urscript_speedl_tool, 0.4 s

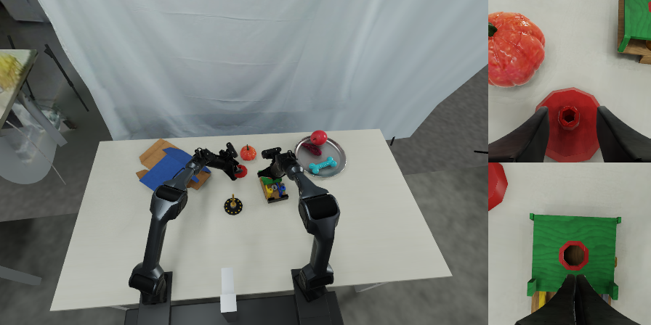R 156 964 584, -7 95 29, 97 0 25, 0. L -1 1007 649, 65 71 27, 39 -1 -92, 37. Camera 1054, 2 83 56, 100 -3 0

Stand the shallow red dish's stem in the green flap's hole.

speedl(in_tool([0.000, 0.000, 0.000, 0.00, 0.00, 0.00]), a=5) # right
rq_move(255) # right
speedl(in_tool([0.000, 0.001, 0.028, -0.03, 0.01, 0.01]), a=5) # left
rq_move(164) # left
